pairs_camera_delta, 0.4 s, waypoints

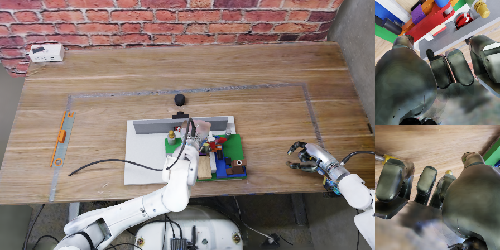R 372 123 1130, -80 7 59, -33 77 -54, 31, tips 41 -140 240, 43 -180 240, 32 -140 150, 53 -143 142, 67 -149 120. L 68 57 1072, 29 35 89, -13 -91 40, 34, tips -8 144 239, -7 188 237, 4 149 142, 22 154 132, 41 162 118. Camera 1123, 0 -48 -88

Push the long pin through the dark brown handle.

R: position x=+113 y=-14 z=+33 rotation rx=-6.1 ry=+27.4 rz=+1.9 grip=+3 thumb thumb_x=+0 thumb_y=-1 thumb_z=+0 index index_x=+0 index_y=+1 index_z=+0 | L: grip=+2 thumb thumb_x=+0 thumb_y=+0 thumb_z=+0 index index_x=+0 index_y=+0 index_z=+0 ring ring_x=+0 ring_y=+0 ring_z=+0 little little_x=+0 little_y=+0 little_z=+0
